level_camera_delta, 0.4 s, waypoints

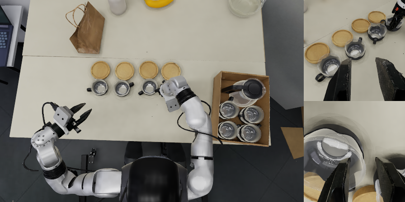R 47 857 196, -6 99 12, -93 -1 -36, 26. L -247 683 97, 60 43 67, 75 -1 -66, 26. Camera 896, -1 98 18, 100 1 0

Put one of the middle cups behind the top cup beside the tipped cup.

R519449501503511498502 L500500500500500500501
